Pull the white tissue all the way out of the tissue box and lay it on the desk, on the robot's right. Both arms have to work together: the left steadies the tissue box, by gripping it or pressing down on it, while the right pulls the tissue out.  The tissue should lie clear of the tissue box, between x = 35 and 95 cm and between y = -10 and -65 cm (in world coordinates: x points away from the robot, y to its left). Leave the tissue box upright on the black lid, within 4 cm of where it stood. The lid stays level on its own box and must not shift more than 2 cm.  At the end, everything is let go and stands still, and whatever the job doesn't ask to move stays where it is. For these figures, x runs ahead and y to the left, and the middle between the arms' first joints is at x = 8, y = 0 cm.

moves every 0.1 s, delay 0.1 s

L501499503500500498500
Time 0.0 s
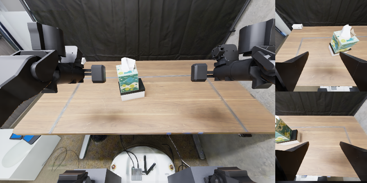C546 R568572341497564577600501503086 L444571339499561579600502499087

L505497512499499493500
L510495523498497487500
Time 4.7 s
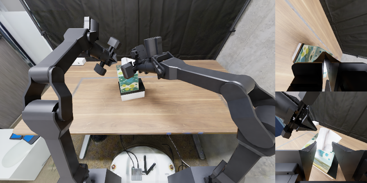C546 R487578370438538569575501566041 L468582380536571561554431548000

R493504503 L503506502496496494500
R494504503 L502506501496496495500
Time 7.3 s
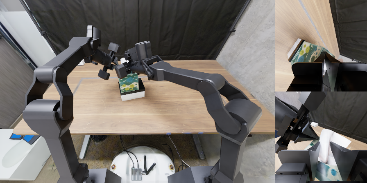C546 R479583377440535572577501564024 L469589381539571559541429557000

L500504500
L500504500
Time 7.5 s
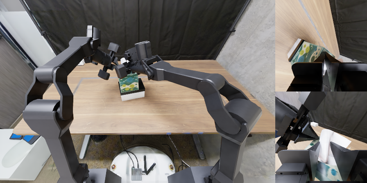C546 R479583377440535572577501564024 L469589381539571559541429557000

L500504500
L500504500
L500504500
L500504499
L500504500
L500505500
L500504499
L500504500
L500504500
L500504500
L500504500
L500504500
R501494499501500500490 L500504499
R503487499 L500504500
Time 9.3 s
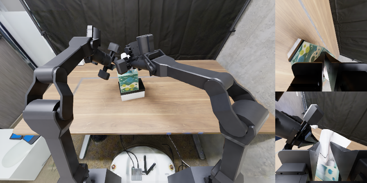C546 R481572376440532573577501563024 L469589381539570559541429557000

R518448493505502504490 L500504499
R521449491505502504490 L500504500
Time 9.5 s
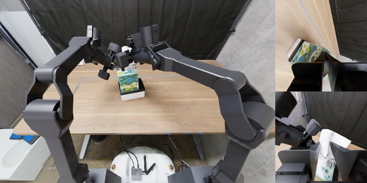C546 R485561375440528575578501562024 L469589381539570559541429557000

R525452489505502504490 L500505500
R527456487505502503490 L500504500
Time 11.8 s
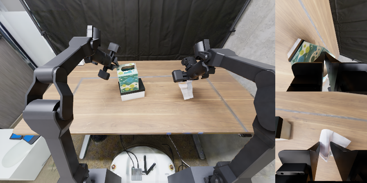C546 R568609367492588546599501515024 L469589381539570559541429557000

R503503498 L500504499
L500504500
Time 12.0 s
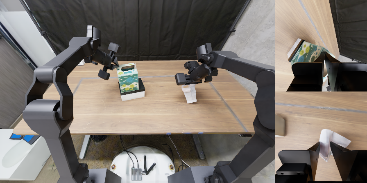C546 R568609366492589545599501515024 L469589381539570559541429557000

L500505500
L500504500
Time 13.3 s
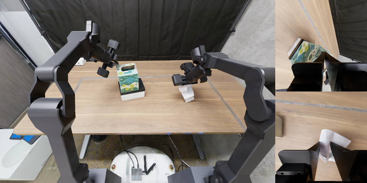C546 R566616371493590542599500516023 L469585380539572558541430559000

R496511508 L500487498500500500540
R496512508498500500490 L500488496500500501540
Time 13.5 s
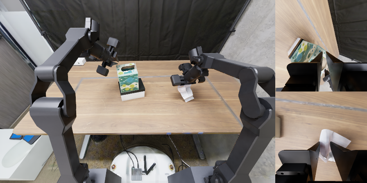C546 R566618372493591541599501517023 L469582380539572558541430559030

R497511508497500500490 L500488495501500501540
R496511508 L500489494501500500538
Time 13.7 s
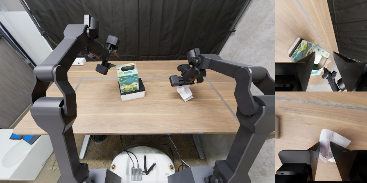C546 R565620374492592539599501517023 L469580379538572558542431559060

R495512507498499500490 L500490493500500500526
R496512507498499500490 L500491492500500500505
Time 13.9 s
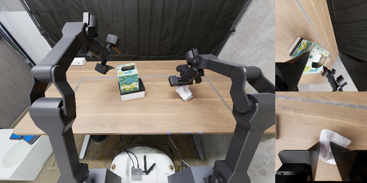C546 R564623375492592538598501518023 L469578378539572558542431559087

R497512507498500500490 L499491491
R496512507498500500490 L499492490
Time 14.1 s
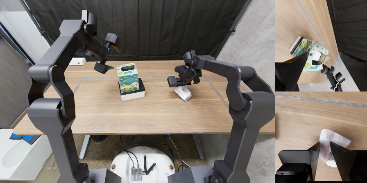C546 R563625377492593537598501518023 L469577376538572558542430558087

R496512507498500499490 L500492490
R496511507498500499490 L500495494
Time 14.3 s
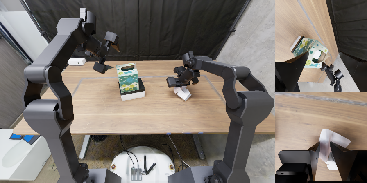C546 R563628378492593535598501518023 L469575374538572558542430558087

R497512507498499500490 L500498498
R497510505498499500490
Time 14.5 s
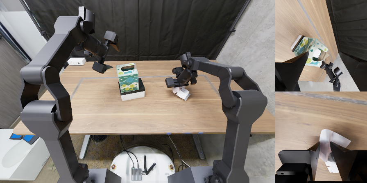C546 R562630379493594534598501518023 L469575374538572558542430558087

R498509504
R499504502499500500524
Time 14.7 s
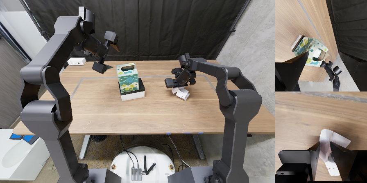C546 R562632380493594533598501518023 L469575374538572558542430558087

R500502501499500500524
R500499501500500500523
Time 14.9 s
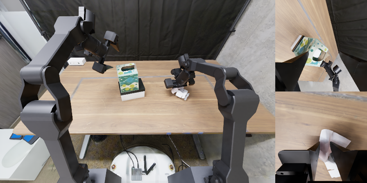C546 R561632380493594533598501519044 L469574374538572558542430558087

hold
hold
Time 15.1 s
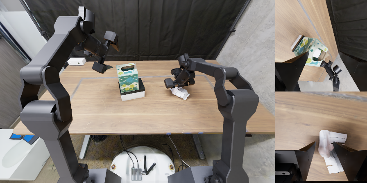C546 R561632380493594532598501519047 L469574374539572558542430558087

hold
hold
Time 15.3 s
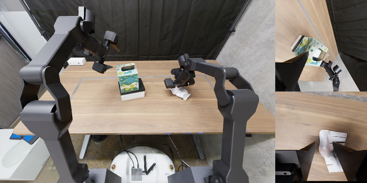C546 R561632380493594532598501519046 L469574374539572558542430558087

hold
R499494500500500500510
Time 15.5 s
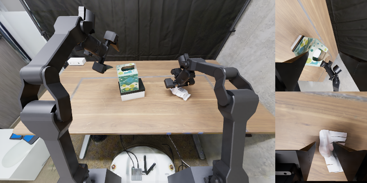C546 R561632380493594532598501519046 L469574374539572558542430558087

R500489500500500500510
R500485500500500500515
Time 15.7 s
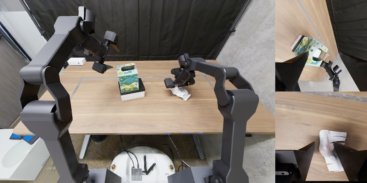C546 R561630380493594532598501519058 L469574374538572558542430558087

R500486499500500500508
R500491499500500500506
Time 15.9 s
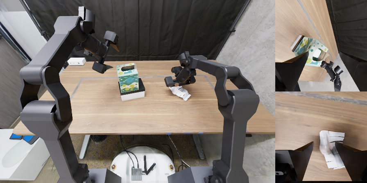C546 R561627380493594532598501519066 L469574374538572558542430558087

R500492499501500500508
R500491498501500500508
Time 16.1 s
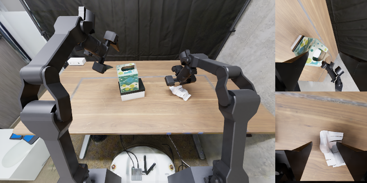C546 R561626380493594532598501519068 L469574374538572558542430558087

R500491498500500500506
R500491498500500500509
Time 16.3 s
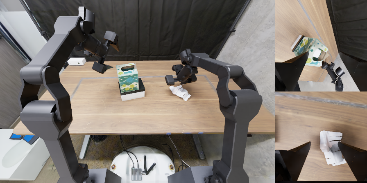C546 R561624380493594533598501519075 L469574374538572558542430558087

R500492498500500500509
R500493497500500500506
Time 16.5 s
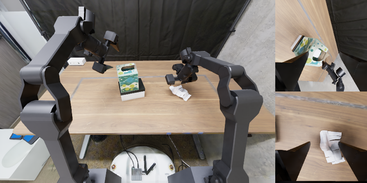C546 R561623379493594533598501519085 L469574374538572558542430558087

R500494497
R500494497
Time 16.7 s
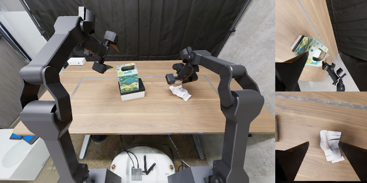C546 R561621379493594532598501519084 L469574374538572558542430558087

R500495498
R500496498
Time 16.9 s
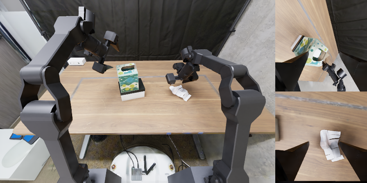C546 R562620378493594532598501519084 L469575374538572558542430558087

R500495498
R500496497
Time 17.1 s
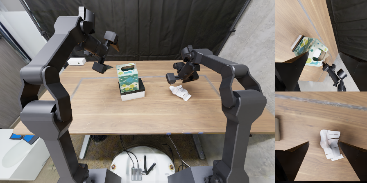C546 R561620378493594533598501519084 L469574374538572558542430558087

R500496498
R500496498
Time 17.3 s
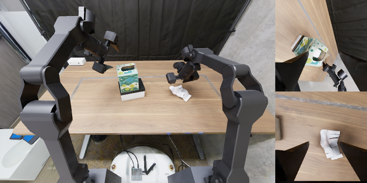C546 R561619377493594532598501519084 L469574374538572558542430558087

R500496498
R500496498
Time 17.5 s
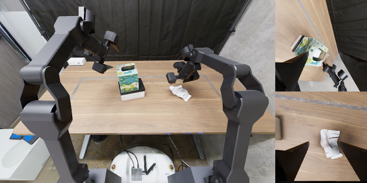C546 R562618377493594532598501519084 L469574374539572558542430558087

R500496498
R500496497
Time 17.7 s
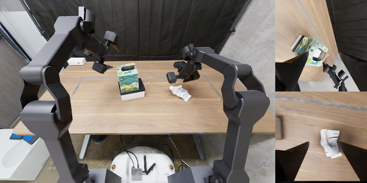C546 R562617377493594533598501519084 L469574374539572558542430558087

R500496497
R500497498
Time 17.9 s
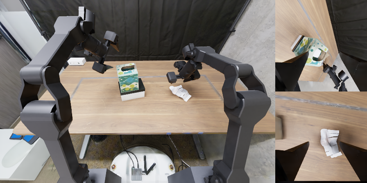C546 R562616376493594533598501519084 L469575374539572558542430558087

hold
hold
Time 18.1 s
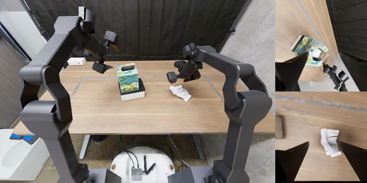C546 R562616376493594532598501519084 L469575374539572558542430558087

hold
hold
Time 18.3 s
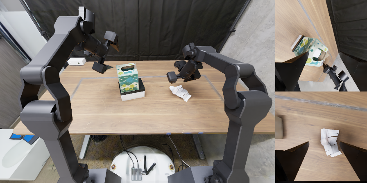C546 R562616376493594532598501519084 L469575374539572558542430558087

hold
hold
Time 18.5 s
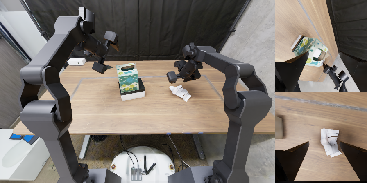C546 R562616376493594533598501519084 L469575374539572558542430558087

hold
hold
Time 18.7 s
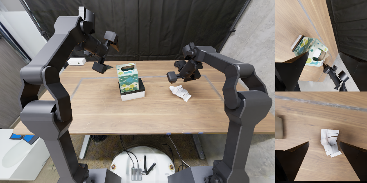C546 R562616376493594533598501519084 L469575374539572558542430558087

hold
hold
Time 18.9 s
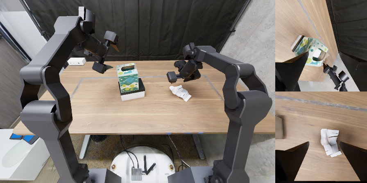C546 R562616376493594533598501519084 L469575374539572558542430558087

hold
hold
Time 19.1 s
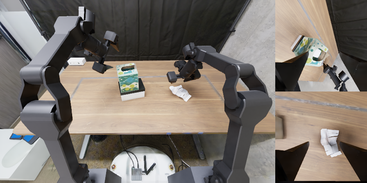C546 R562616376493594533598501519084 L469575374539572558542430558087

hold
hold
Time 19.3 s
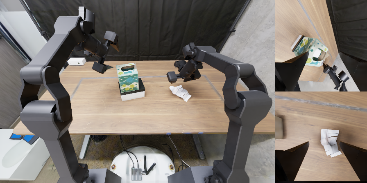C546 R562616376493594533598501519084 L469575374539572558542430558087

done
